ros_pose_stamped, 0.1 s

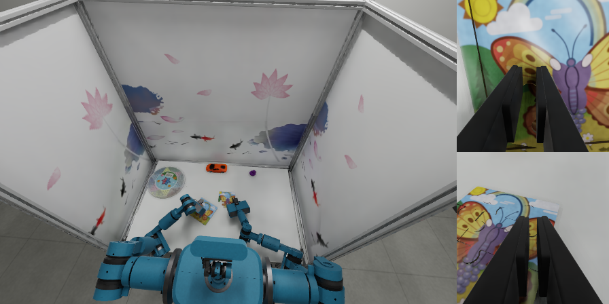R 536 -38 32, 82 29 -50, 34 -94 1, 5. L 454 201 17, 22 -15 -96, -57 -82 0, 10. Camera -83 -29 1294, 65 4 -76, 8 -100 1
right_pose: {position: {x: 0.5365, y: -0.0382, z: 0.0323}, orientation: {x: -0.852, y: -0.150, z: -0.494, w: 0.084}}
right_gripper: {position: 0.0055}
left_pose: {position: {x: 0.4537, y: 0.2009, z: 0.0170}, orientation: {x: 0.946, y: -0.295, z: 0.130, w: 0.039}}
left_gripper: {position: 0.0102}

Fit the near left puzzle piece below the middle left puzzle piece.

right_pose: {position: {x: 0.5367, y: -0.0382, z: 0.0326}, orientation: {x: -0.852, y: -0.150, z: -0.494, w: 0.084}}
right_gripper: {position: 0.0041}
left_pose: {position: {x: 0.4547, y: 0.2001, z: 0.0206}, orientation: {x: 0.946, y: -0.296, z: 0.129, w: 0.039}}
left_gripper: {position: 0.0057}
